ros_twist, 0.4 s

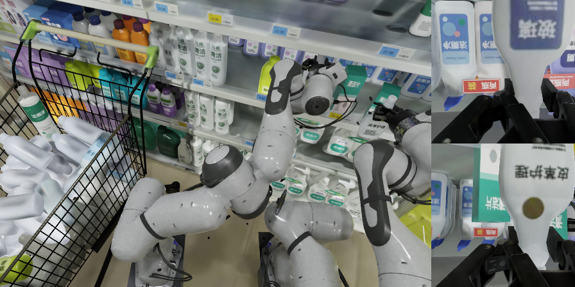R 317 -517 506, 91 -12 -41, 13 99 0, 38. L 608 -379 471, 94 -29 -20, 30 95 2, 39. Camera -311 16 1141, 60 1 -80, 2 -100 0

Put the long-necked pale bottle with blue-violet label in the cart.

right_twist: {linear: {x: 0.000, y: 0.000, z: 0.000}, angular: {x: 0.00, y: 0.00, z: 0.00}}
right_gripper: {position: 0.000}
left_twist: {linear: {x: -0.099, y: 0.032, z: 0.044}, angular: {x: 0.00, y: 0.00, z: 0.00}}
left_gripper: {position: 0.000}
